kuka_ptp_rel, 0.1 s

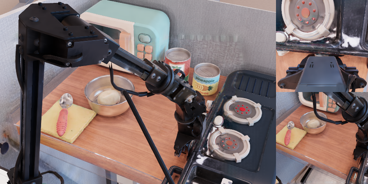R joints -28 13 31 8 32 54, 289 -132 31, 25 -2 -97, -97 -4 -25, 26. Camera -185 -274 548, 69 37 -62, 47 -88 0

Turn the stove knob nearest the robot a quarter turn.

PTP_REL {A1 -1.64, A2 -0.66, A3 3.26, A4 14.66, A5 -4.32, A6 -15.27}
GRIP(0.0)
